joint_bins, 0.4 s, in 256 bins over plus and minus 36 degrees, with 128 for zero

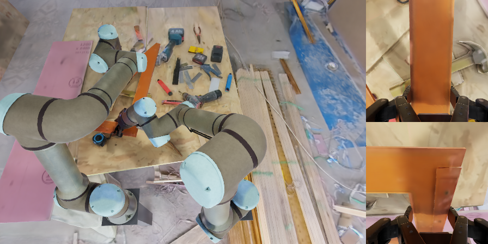R joints 127 -77 119 -165 -66 -36, 337 289 158, 15 62 -77, -98 18 -5, 64. L joints 78 -72 92 -113 -87 26, 630 280 170, 6 6 -100, 61 79 8, 67. Camera -139 -20 1036, 49 -2 -87, -4 -100 0

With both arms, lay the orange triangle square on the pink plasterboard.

137 134 119 128 123 135 71 136 125 131 128 128 134 76
